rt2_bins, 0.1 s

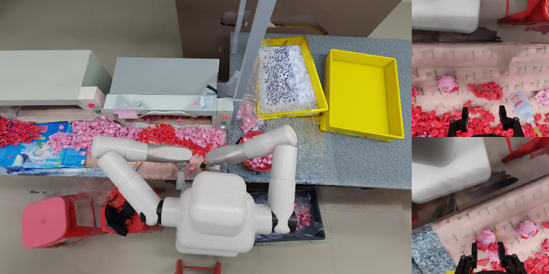R 233 47 46, 0 21 -98, 27 94 20, 32. L 263 190 78, 9 11 -99, -10 99 11, 49. Camera 21 40 1277, 32 2 -95, 6 -100 1

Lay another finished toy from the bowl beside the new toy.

0 128 128 128 128 128 128 158 128 128 128 128 128 128 72
